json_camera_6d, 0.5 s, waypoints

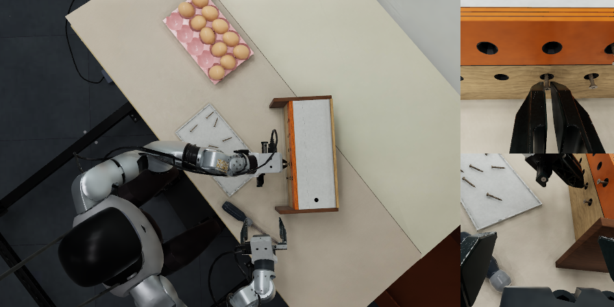R 85 178 1103, 2 -85 53, 99 -8 -15, 82. L 144 28 1153, 84 0 54, 4 100 -5, 6. Camera 1221, 0 -4 -100
{"right": {"position": [0.085, 0.178, 1.103], "rotation": [-0.169, -0.520, -0.837, 0.985, -0.075, -0.152], "gripper": 0.082}, "left": {"position": [0.144, 0.028, 1.153], "rotation": [0.535, -0.063, -0.842, 0.035, 0.998, -0.052], "gripper": 0.006}}

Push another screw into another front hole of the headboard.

{"right": {"position": [0.085, 0.178, 1.103], "rotation": [-0.169, -0.521, -0.837, 0.985, -0.075, -0.152], "gripper": 0.082}, "left": {"position": [0.145, 0.030, 1.153], "rotation": [0.538, -0.077, -0.839, 0.072, 0.996, -0.045], "gripper": 0.000}}
